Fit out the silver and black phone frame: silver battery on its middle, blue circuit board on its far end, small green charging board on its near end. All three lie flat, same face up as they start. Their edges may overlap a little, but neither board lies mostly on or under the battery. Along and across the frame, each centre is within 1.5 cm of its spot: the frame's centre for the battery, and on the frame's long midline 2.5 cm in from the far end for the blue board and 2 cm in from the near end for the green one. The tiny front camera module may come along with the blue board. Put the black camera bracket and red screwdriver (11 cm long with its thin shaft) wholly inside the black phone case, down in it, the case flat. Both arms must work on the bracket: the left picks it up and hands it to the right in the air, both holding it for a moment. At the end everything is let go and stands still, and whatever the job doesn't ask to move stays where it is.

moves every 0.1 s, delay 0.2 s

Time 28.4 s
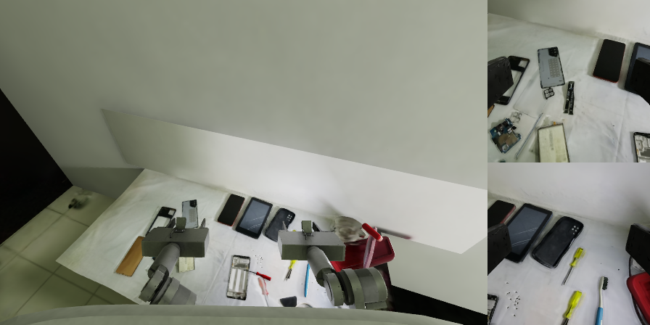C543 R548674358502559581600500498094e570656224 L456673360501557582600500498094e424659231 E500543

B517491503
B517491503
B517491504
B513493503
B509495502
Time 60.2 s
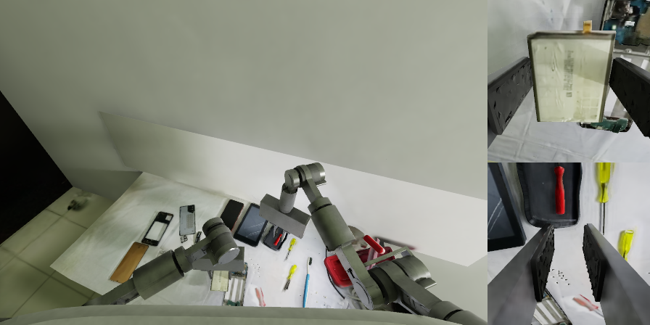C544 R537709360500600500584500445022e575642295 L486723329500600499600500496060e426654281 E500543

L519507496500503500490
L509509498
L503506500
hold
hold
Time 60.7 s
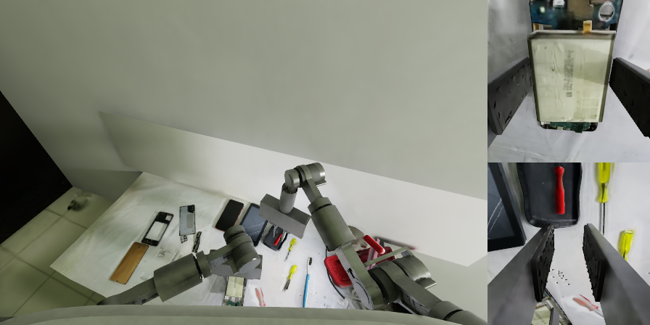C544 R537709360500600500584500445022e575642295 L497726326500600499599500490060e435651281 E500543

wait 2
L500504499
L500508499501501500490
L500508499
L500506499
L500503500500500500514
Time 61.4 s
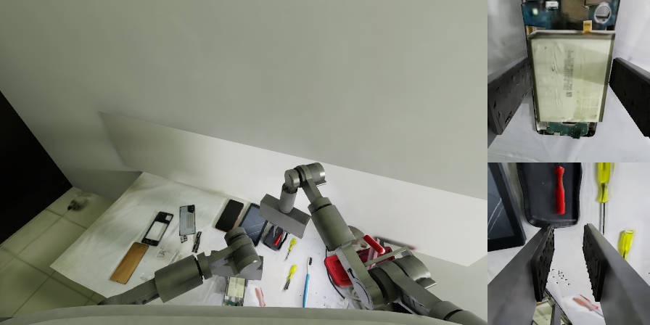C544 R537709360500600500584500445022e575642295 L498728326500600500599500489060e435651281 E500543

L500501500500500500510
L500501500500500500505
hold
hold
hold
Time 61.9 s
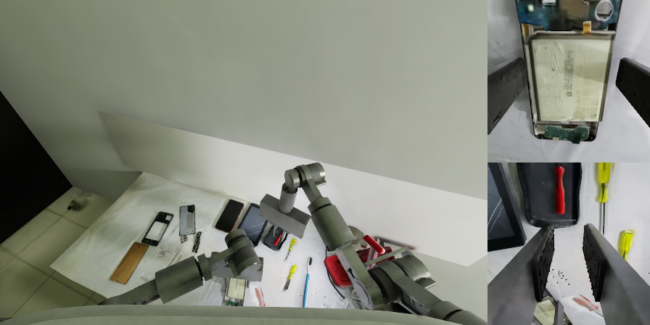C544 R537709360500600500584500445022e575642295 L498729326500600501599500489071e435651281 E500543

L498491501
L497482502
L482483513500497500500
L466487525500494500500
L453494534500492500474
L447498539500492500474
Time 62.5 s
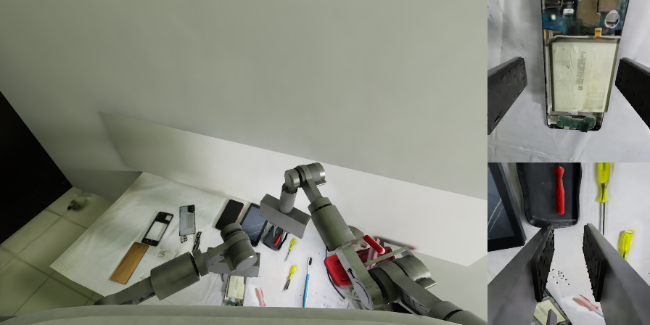C544 R537709360500600500584500445022e575642295 L493724329500600500600500491070e432651282 E500543

L444500541500491500491
L445500541500491500500
L445500541500491500500e465489523
L446499541500491500500e466486524
L450500537500492500500
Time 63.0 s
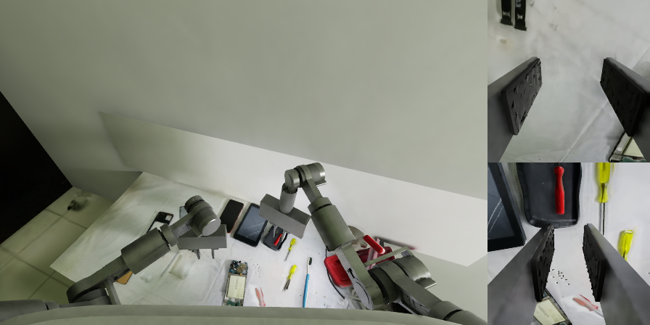C544 R537709360500600500584500445022e575642295 L466723350500600500600500507046e416650291 E500543

L455500533500493500500
L466506525500495500500
L475511519500496500500
L487513509
L496512504
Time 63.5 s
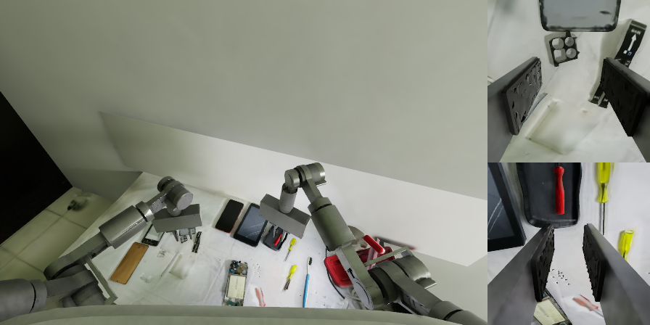C544 R537709360500600500584500445022e575642295 L442725367500600501598500519046e403644300 E500543

L499507501
L499502500
hold
hold
L501501501
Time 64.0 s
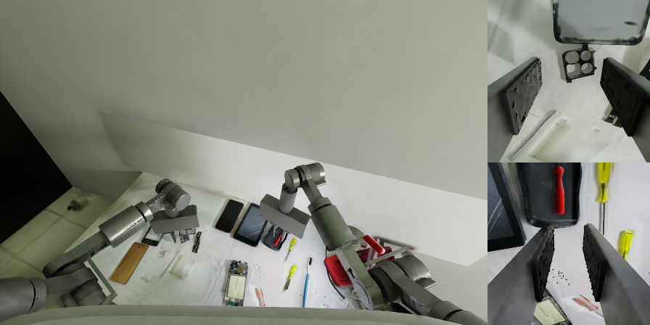C544 R537709360500600500584500445022e575642295 L440729368500600500598500520046e403643300 E500543

L502502501500501501500
L503502501
L502501501500501500500
L502501501
L502502502500502500500
L502503502
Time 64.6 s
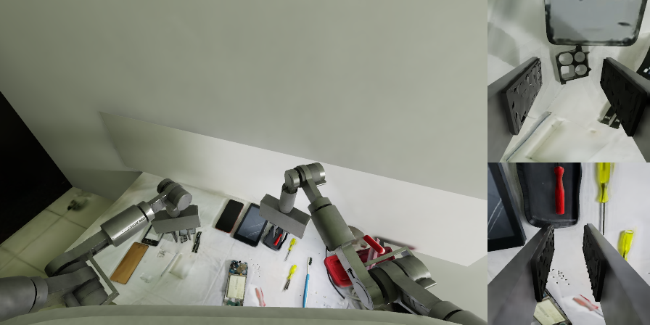C544 R537709360500600500584500445022e575642295 L441729369500600500598500520046e404643301 E500543

L501501502
L500502500
L500503500
L500503500
L500503500
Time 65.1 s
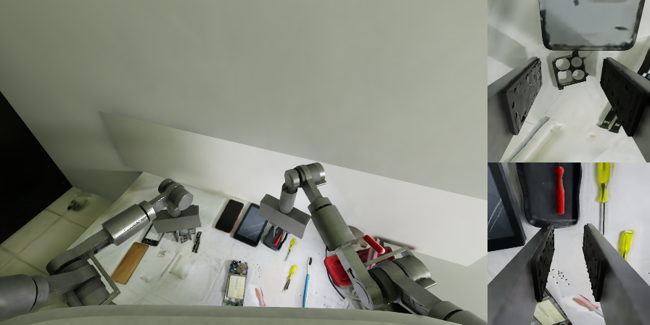C544 R537709360500600500584500445022e575642295 L441730370500600500598500518046e405642302 E500543

L500503500
L500503500
L500503500
L500500500
L500500500
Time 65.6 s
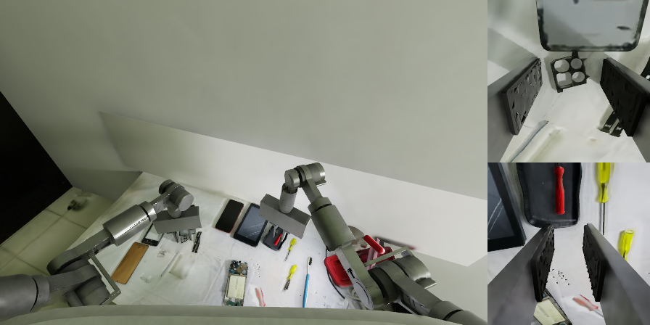C544 R537709360500600500584500445022e575642295 L442731370500600500598500518045e405642302 E500543

hold
L500500500
L500499500
L499498499
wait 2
L500501500
L500502500
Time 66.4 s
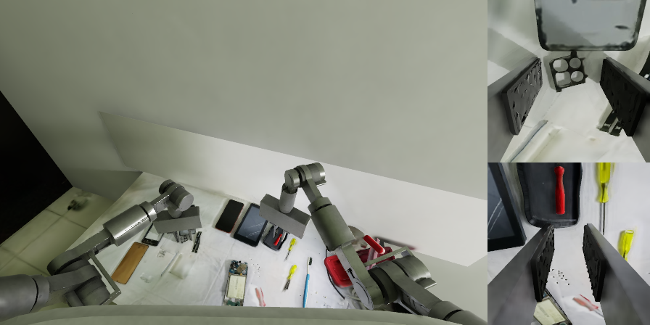C544 R537709360500600500584500445022e575642295 L442731370500600500598500517045e405642302 E500543

hold
hold
hold
hold
L500501500
L500501500
hold
hold
hold
hold
L500501500
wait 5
L500501500500500500460
L500501500500500500460
L500501500500500500473
L500500500500500500474
L500500499500500500474
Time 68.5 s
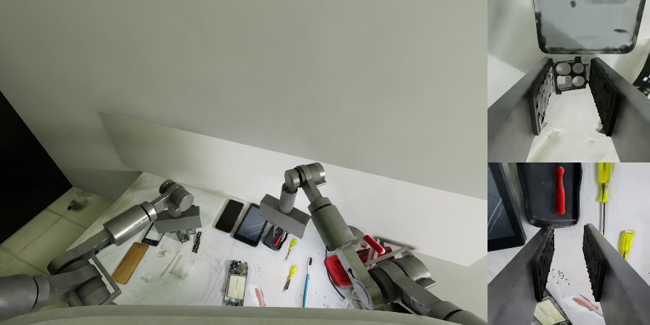C544 R537709360500600500584500445022e575642295 L442731370500600501598500518027e405642302 E500543

hold
hold
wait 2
R498499499501500501526 L500492500
R496499498501500502526 L500484499
R494499496502499505510 L503478497504504496490
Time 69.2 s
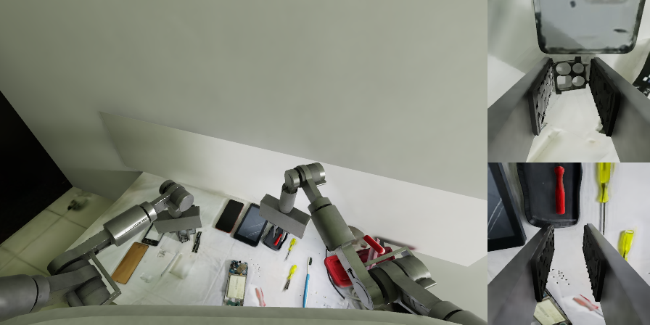C544 R537709360499600500584500445030e576642294 L442731370500600500598500517027e404643301 E500543

R492498496503499507500 L506475495507509493490
R489497494503498509500 L505482490509512491490
R486496492504498511500 L507486490511513488490
R484496490506498513500e515518478 L506490488511513488490
R482496489506497514500e516519475 L507490488511514488490
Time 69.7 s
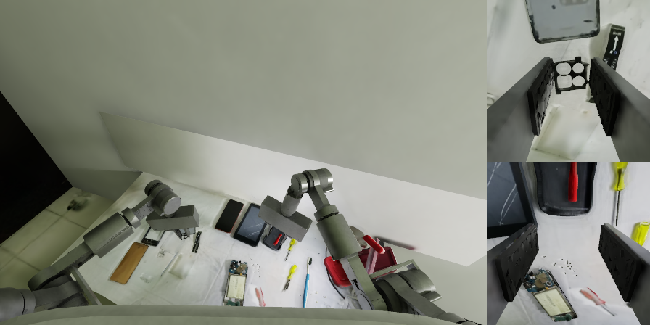C544 R532707358488599504584513447048e578647289 L444721367512599511599487503027e394648293 E500543

R482495489506497515500 L508491488511514488490
R480494489507498516500 L507491489511513488490
R480495488507498516500 L507490489511514488490
R479495487506497516500 L507490489511514488490
R480494488506497517500 L508490489511513488490
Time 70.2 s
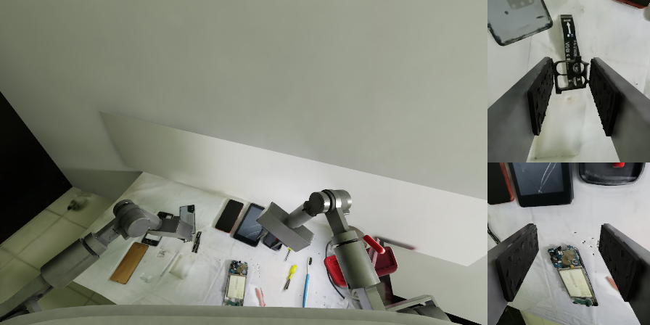C544 R522704353460591515579542455048e584656274 L450715362539589524590468471027e377654278 E500543

R480494488506497517500 L508490488511513488490
R481494488506497516500 L508490488511514487490
R480494488506498516500 L508490489511514487490
R479494488506498516500 L507489490511513488490
R479494488507497516500 L507489489511513488490
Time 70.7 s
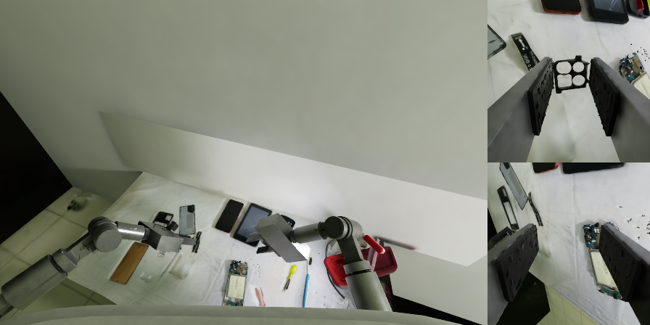C544 R510701347434572522564569467048e587662258 L455709356565571527569459440027e362652268 E500543

R479494489507497516500 L508489489511513487490
R479493489506498517500 L508489490510513487490
R478493489505498516500 L508488490510513487490
R478493489505498515500 L509487490511513487490
R478493491505498515500 L510487490510513487490
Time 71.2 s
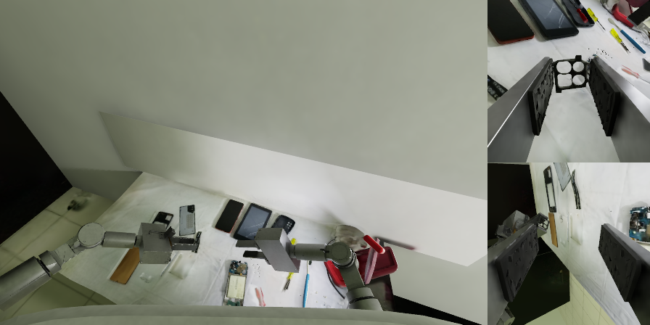C544 R500697342415546526542589481048e586665246 L459704349586548520540463416027e355649266 E500543

R480494491505498514500 L510487490510513487490
R481494493504498512500 L510487490511514487490
R482494493503498511500 L510487490511514487490
R483494494504498510500 L509486491510513487490
R484495495503499509500 L509486490510513488490
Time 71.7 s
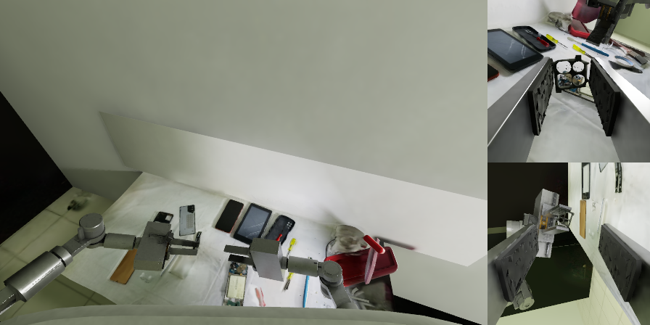C544 R489694337406521525520598492048e581664242 L464698343597524503509476403027e365652271 E500543

R487496496502499508500 L508488492510512489490
R489496496502499507500e499499507 L508489493509511490490
R491496498502499506500e501500506 L506491495506508493490
R492498497502499504500 L504493497504506495490
R495498499501499503500 L503495498504505496490
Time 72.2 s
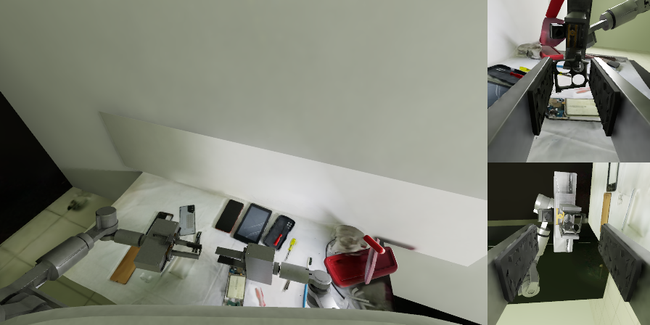C544 R482692334403505524505600497048e576663243 L467693338598506483483494402027e377649285 E500543

R497499499501500502500 L503495499503504496490
R498499500 L502497499502502498490
L501498500
hold
hold
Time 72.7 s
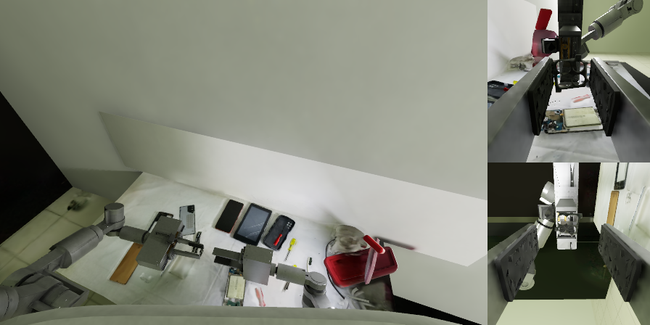C544 R480691334403501523501600500048e575662245 L469690337597500477477501403027e383646293 E500543

hold
R493499501
R486499502500499501500
R481499503
R480499504
R482499504
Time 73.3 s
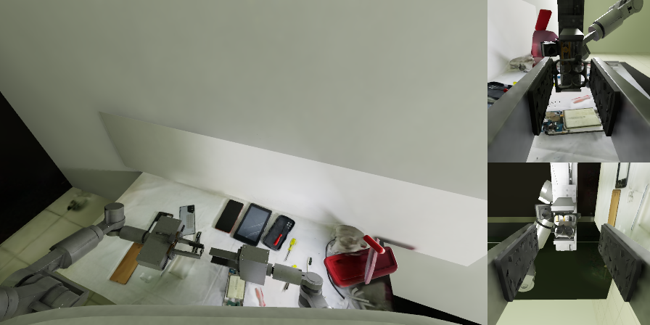C544 R476692334403500523500600499048e573662247 L469690337597500477477501403027e383646293 E500543

R485498503
R490499502
R493500502e503500506
R496500501501500500460e505501504
R500500500501500500460
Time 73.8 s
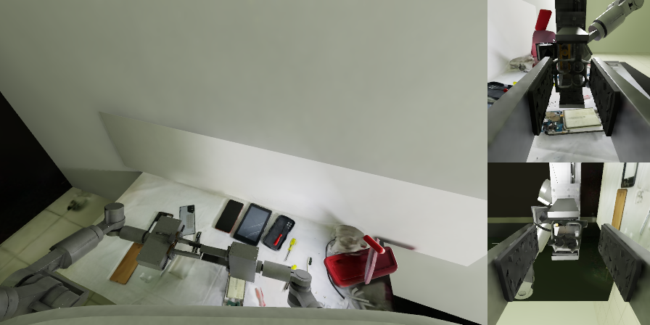C544 R468691336403500522499600499048e569660250 L469690337597500477477501403027e383646292 E500543

R501500500500500500470
R500500500500500500472
R500500500500500500472
R500500500500500500472
hold
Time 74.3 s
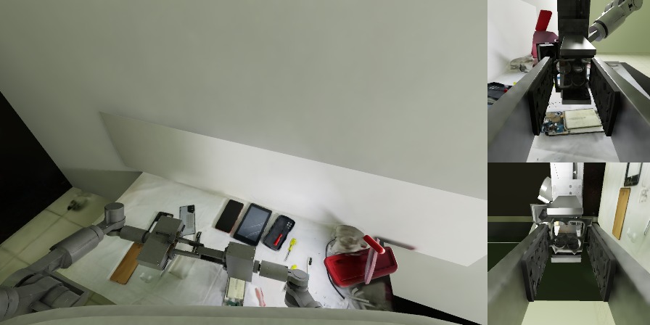C544 R467691336402499522499600500029e570660251 L469690337597500477477502403027e383646293 E500543

hold
hold
hold
L500500500500500500518
L500500500500500500518
L500500500500500500511
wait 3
R508501499500499499490 L493500502
R516501499501499498490 L485499503
R529506508505495489490 L477495501
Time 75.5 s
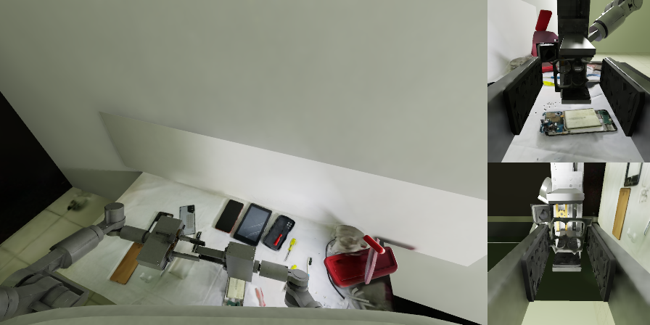C544 R467691336402500522500600500029e571660252 L469690337597500477477501403044e382646292 E500543

R539511515508491480490 L471493499
R544513525512488474490 L470490494
R542516528514486471490 L472487490
R542514532515486471490 L475488488
R541514532514486470490 L479488489
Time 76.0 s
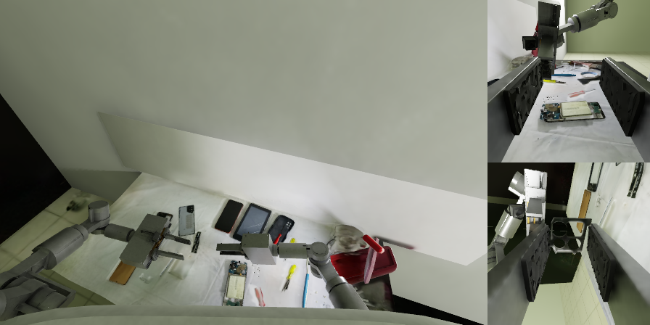C544 R485696343404528509529595514029e586661262 L456687336597501477477501403044e375645290 E500543

R542514533514486470490 L485491492
R542513533514486470490 L490495494
R542512532513486471490 L495498497
R541512532513486471490
R541512533513486470490
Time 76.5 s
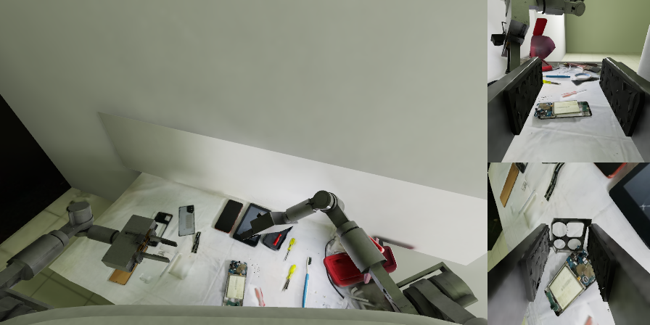C544 R506703359432573500564560548029e598650290 L448682332597501477477501403044e366647282 E500543

R541511533514486470490
R539511532514486471490
R539512530513486472490
R534515526511488476490
R529518523509490479490e478494503
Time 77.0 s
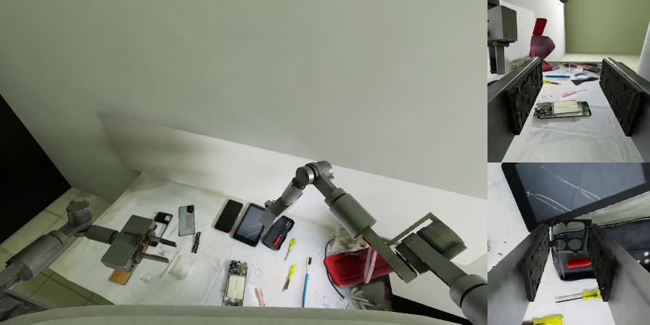C544 R530710376480597510567507574029e595636307 L447682332597501477477501403044e366647281 E500543

R518521515506493486490e479500497
R507523507503497493490
R503519502501499497490
R500513500
R499506500
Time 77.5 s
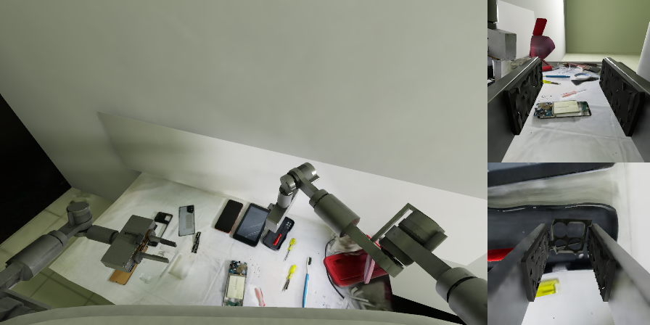C544 R541721384505598519555481581029e587633309 L447682332597501477477501403044e366647281 E500543

hold
hold
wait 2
R500505499
R499509498
R499510498
